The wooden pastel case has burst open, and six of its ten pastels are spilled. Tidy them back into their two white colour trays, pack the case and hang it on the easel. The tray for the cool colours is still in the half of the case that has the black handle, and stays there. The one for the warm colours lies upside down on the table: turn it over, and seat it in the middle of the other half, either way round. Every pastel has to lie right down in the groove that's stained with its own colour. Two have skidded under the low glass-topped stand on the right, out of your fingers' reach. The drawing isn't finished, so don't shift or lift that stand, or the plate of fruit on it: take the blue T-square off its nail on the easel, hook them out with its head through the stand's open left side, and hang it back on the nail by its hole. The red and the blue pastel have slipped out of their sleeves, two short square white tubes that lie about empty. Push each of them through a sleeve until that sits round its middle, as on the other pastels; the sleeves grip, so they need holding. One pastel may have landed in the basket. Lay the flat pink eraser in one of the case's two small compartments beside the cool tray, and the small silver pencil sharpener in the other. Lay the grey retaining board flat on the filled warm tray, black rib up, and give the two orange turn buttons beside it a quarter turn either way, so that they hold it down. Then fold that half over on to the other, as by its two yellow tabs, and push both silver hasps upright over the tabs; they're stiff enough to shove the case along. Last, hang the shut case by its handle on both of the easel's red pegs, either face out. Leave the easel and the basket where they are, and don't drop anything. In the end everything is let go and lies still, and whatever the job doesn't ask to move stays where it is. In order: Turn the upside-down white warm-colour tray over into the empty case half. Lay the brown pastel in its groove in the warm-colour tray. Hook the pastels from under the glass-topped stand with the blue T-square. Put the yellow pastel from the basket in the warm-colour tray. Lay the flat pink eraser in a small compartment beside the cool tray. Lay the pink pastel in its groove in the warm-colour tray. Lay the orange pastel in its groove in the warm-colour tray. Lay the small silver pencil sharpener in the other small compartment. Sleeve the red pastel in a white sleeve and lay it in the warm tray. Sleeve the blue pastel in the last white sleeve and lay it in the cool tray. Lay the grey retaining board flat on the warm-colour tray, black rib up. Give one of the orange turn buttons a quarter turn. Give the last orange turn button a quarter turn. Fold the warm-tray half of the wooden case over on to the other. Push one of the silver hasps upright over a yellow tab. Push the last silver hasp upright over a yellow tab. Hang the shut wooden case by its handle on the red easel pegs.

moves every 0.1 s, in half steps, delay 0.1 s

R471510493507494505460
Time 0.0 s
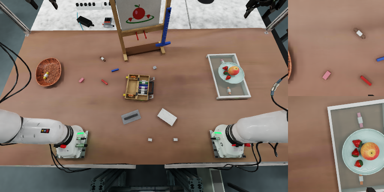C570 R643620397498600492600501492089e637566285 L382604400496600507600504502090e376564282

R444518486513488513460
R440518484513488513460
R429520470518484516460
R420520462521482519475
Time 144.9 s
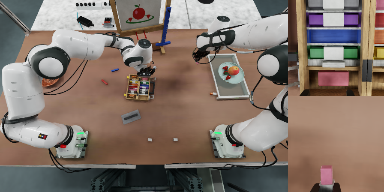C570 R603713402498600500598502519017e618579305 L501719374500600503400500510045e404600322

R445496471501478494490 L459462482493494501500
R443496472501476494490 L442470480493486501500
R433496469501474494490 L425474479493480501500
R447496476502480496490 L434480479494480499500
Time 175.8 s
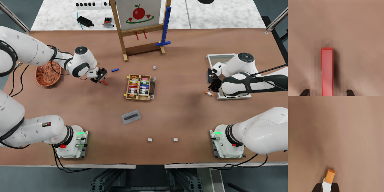C570 R621713340499600501515499599026e647563262 L410731370500600499437500423045e373576306

R542492478498532501522
R541494477498532501509
R536494478497532500500
R536496481497532500500
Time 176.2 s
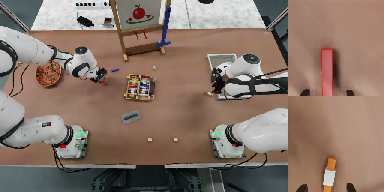C570 R626713337499600501533499594048e648563258 L410731370500600499437500423045e373576306

R530502483497524500500
R525506487499516498500
R520510489499510498500
R518510493499508498500
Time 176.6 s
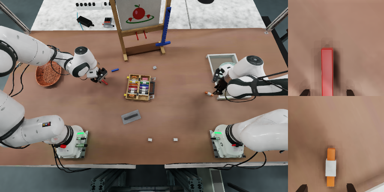C570 R629714335499600500543500590048e648563257 L410731370500600499437500423045e373576306

R515514496
R514518499
R514516501
R514514501
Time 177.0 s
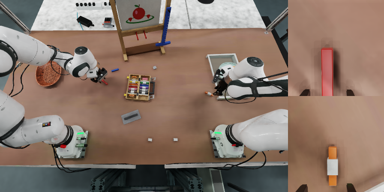C570 R629714334498600501544500590048e648563257 L410731370500600499437500423045e373576306

R515514503
R517514504
R517514504
R517514502
R515512503
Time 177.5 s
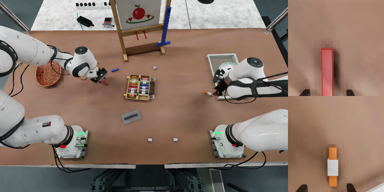C570 R630715334499600501545500589048e648563258 L410731370500600499437500423045e373576306

R513508503
R508504506
R504500507
R501496507
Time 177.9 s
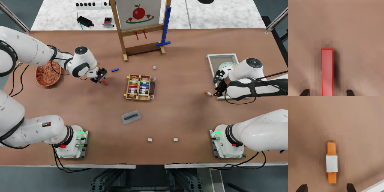C570 R631717334500600500545500589048e647563259 L410731370500600499437500423045e373576306

R499496506
R498496501
hold
R497498497
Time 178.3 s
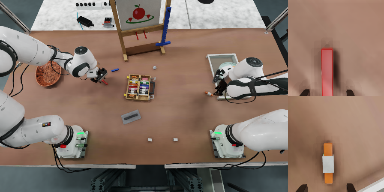C570 R631716335500600500545500589048e646563260 L410731370500600499437500423045e373576306

R497498497
R497498497
R497498497
R497498497
R497498497
R497498497
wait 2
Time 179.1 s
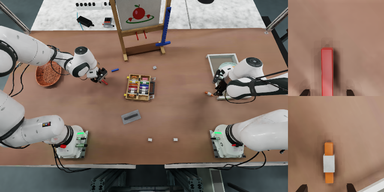C570 R631716335500600500545500589048e646563260 L410731370500600499437500423045e373576306

hold
hold
R490508503
R481520508500504500500
R475532513
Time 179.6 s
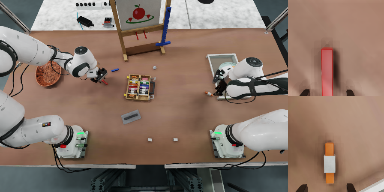C570 R630717334499600500546501589048e646563262 L410731370500600499437500423045e373576306

R470544517502504499500
R480542517
R490546516
R497544515
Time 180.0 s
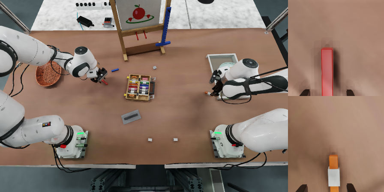C570 R626720335498600500547501588048e643563266 L410731370500600499437500423045e373576306

R500538513
R503536513
R506534511
R506532511
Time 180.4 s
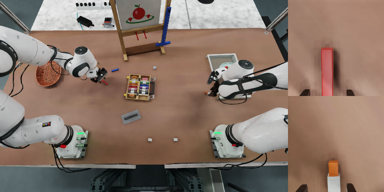C570 R625724336498600499547501588048e639563272 L410731370500600499437500423045e373576306

R509530511
R510530510
R510530510
R512526511
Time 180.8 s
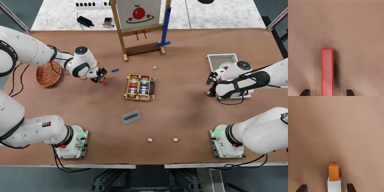C570 R625727336498600499547502588048e636564276 L410731370500600499437500423045e373576306

R512520511
R512516511
R512512511
R510510510
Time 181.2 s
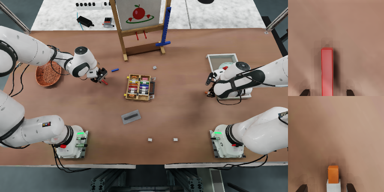C570 R625727336498600499547502588048e634564278 L410731370500600499437500423045e373576306

R510510510
R511510507
R508510504
R504506502
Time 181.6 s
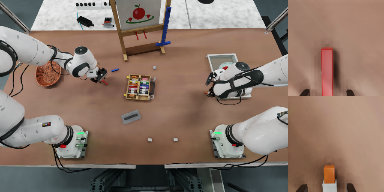C570 R626728337499600500547500588048e633565279 L410731370500600499437500423045e373576306

hold
hold
hold
hold
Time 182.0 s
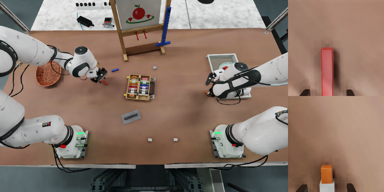C570 R626729337500600500547500588048e632565281 L410731370500600499437500423045e373576306

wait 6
R499496498498502501460
R499496498498502501460
R499496498498502501460
R499496498498502501468
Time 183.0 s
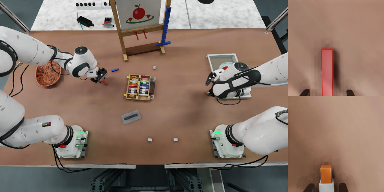C570 R626729337500600500547500588016e632565281 L410731370500600499437500423045e373576306

R499496498498500501483
R499498498498500501483
R499498498498500501483
hold
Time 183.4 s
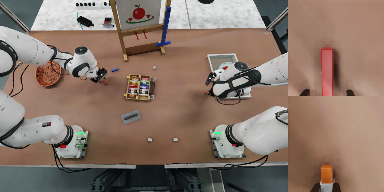C570 R626729337500600499547500588016e632565281 L410731370500600499437500423045e373576306

hold
hold
hold
R500486500
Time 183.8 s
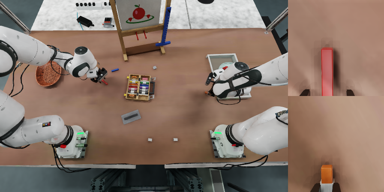C570 R626729337500600499548501588016e633565280 L410731370500600499437500423045e373576306

R500472500
R496440501
R490412503
R464408506504500502490
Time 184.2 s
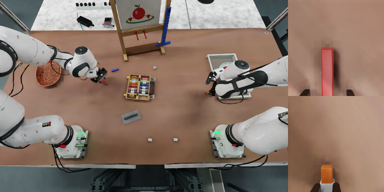C570 R626724337501600497547502588016e638564274 L410731370500600499437500423045e373576306

R438416510505496503490
R421434511506494501490
R412464510503492497490
R405486514502492496490
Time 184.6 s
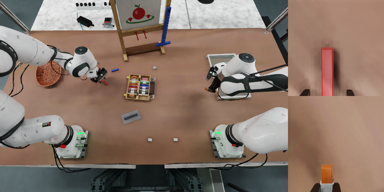C570 R615711339497600500544501590016e645562262 L410731370500600499437500423045e373576306

R399502513501492494490
R424510511498496494490
R423516514498496494490
R422522518496496493490
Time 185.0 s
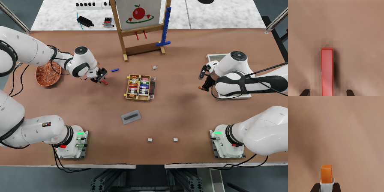C570 R602709340496600501541501591016e643562263 L410731370500600499437500423045e373576306

R408524521498494491490
R427526519498496491490
R422528518498496491490
R417530519498496491490
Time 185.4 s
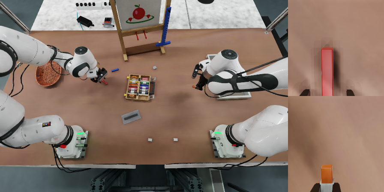C570 R593708341496600501539501592016e639562266 L410731370500600499437500423045e373576306

R404528519498494491490
R422528515496496493490
R419530515496496493490
R415532516498496494490
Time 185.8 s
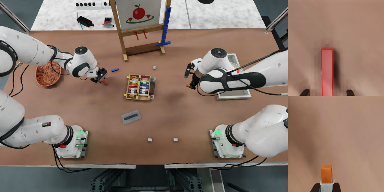C570 R581708343497600501536501593016e632563270 L410731370500600499437500423045e373576306

R403530518499494493490
R419532512499496493490
R415534513496496493490
R411534514498496494490
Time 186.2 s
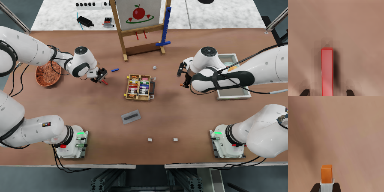C570 R569707345497600501533500594016e625564274 L410731370500600499437500423045e373576306

R401534515498496494490
R418536511498496494490
R415538510498496494490
R409540513498496494490
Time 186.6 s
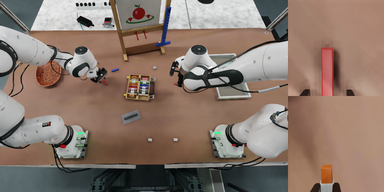C570 R559707347497600501531500595016e620566277 L410731370500600499437500423045e373576306

R399538513498496494490
R414538509498496494490
R411542509498496494490
R407542510498496494490
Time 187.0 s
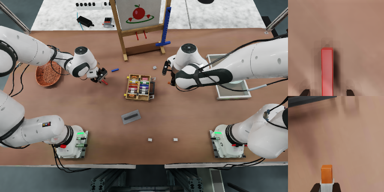C570 R546706350497600501527500596016e613569280 L410731370500600499437500423045e373576306

R397542510498496494490
R414542506498496494490
R410546507498496494490
R407548507498496494490
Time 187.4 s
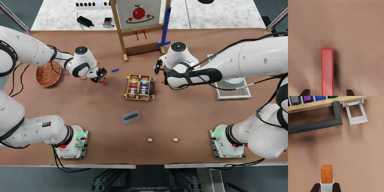C570 R535706351498600501524500597016e606572283 L410731370500600499437500423045e373576306

R395546508498496494490
R414546506498498494490
R410548507499496496490
R405550508499496496490
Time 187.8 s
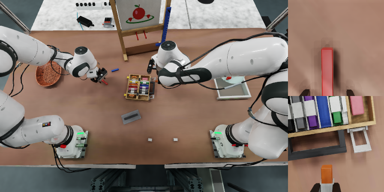C570 R524705353498600501522500597016e601575286 L410731370500600499437500423045e373576306

R395550508499494496490
R414550506498496494490
R410554507498496494490
R405554508498496494490
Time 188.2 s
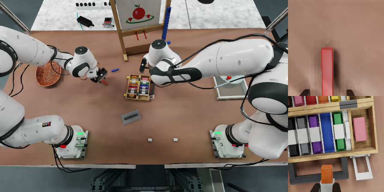C570 R513705355498600501519500598016e595580288 L410731370500600499437500423045e373576306

R395554508498496494490
R414556506
R411558506499496496490
R407558507499496496490
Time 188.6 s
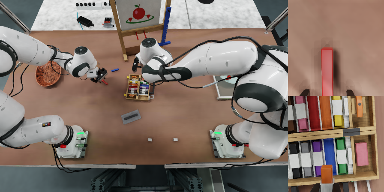C570 R502704356498600500517500599016e589586291 L410731370500600499437500423045e373576306

R407558507499496496490
R397558507501496494490
R398560509501496494490
R413562507501496494490
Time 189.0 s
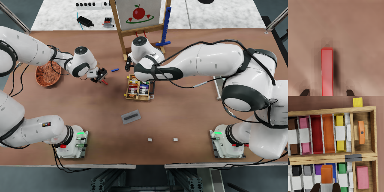C570 R490704358497600499514501599016e583593294 L410731370500600499437500423045e373576306

R424570508501496494490
R435576507502498493490
R444578505502498493490
R456574503502498493490
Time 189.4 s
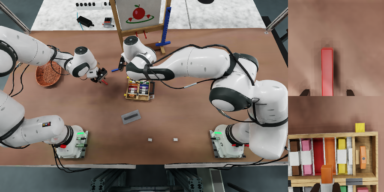C570 R481705359497600499511502599016e578601296 L410731370500600499437500423045e373576306

R466578500502500493490
R476578499503500495490
R482580497503502495490
R485580497503502495490
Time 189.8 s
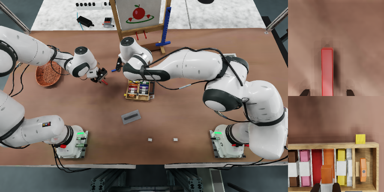C570 R478708360498600499511502599016e575606297 L410731370500600499437500423045e373576306

R486574496
R486576496
R488578495
R488574495
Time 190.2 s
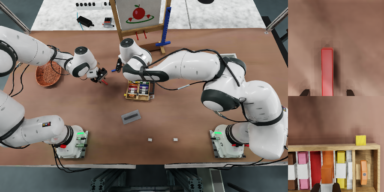C570 R477710360498600498511502599016e575607298 L410731370500600499437500423045e373576306

R488570495
R486566496
R486564496
R488562495
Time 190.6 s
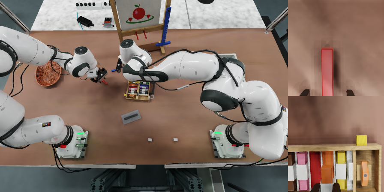C570 R477711360498600499511501599016e574609298 L410731370500600499437500423045e373576306

R489560493
R493548495
R499530498
R501510502
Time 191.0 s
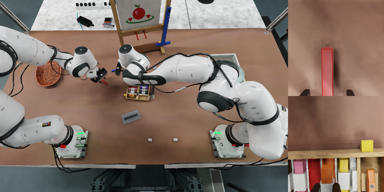C570 R476720359500600500511500599016e572613298 L410731370500600499437500423045e373576306

R503496503
R503488500
R506490501
R509494498
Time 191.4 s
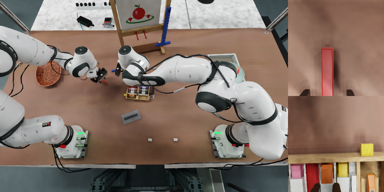C570 R475719360499600501511499599016e572614298 L410731370500600499437500423045e373576306

R510496497
R510496497
R510496497
R509496495
R509496495
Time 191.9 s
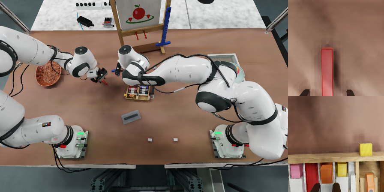C570 R475719360499600501512499599016e572614299 L410731370500600499437500423045e373576306

R506498495
R505500496
R505500496
R503500497
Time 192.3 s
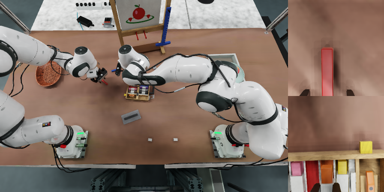C570 R476719359500600500512500599016e572613298 L410731370500600499437500423045e373576306

hold
hold
hold
hold
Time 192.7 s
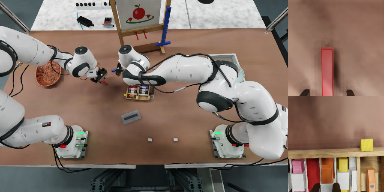C570 R476718359500600500512500599016e572613298 L410731370500600499437500423045e373576306

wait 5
R497510500
R496518498
R496524498500498500490
R496528498
R494526502
R493528504
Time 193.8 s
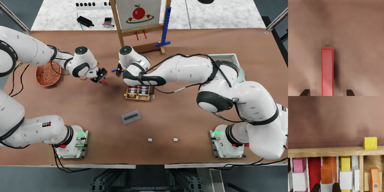C570 R477720358501600499512500599016e572613298 L410731370500600499437500423045e373576306

R491530505
R489528506
R489528506
R491528508
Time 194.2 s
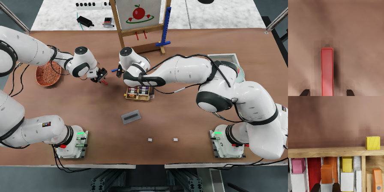C570 R477722358501600499512501599016e572613298 L410731370500600499437500423045e373576306

R491524508
R491520508
R488516507
R488514507
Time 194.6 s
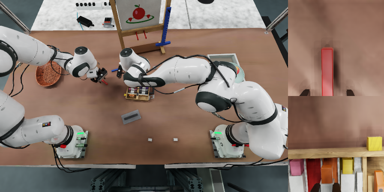C570 R477724358501600499512500599016e572614299 L410731370500600499437500423045e373576306

R488514507
R491512508
R491508508
R492504506
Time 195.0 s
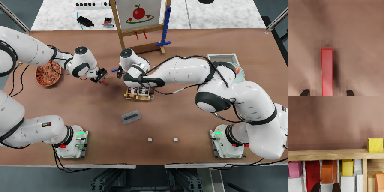C570 R476725358500600500511500599016e571615299 L410731370500600499437500423045e373576306

R494502505
R497500503
hold
hold
